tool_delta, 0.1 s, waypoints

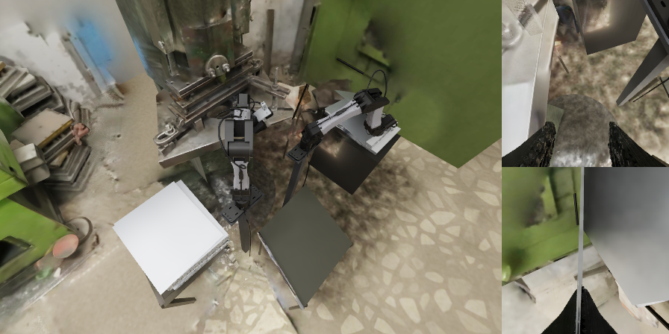R 751 1091 1039, 25 40 88, -41 87 -28, 1. L 60 909 824, 55 73 42, 49 13 -86, 43. Camera 1358, 0 85 53, 100 0 0

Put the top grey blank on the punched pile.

R497533503504499498499 L476500487503496490501
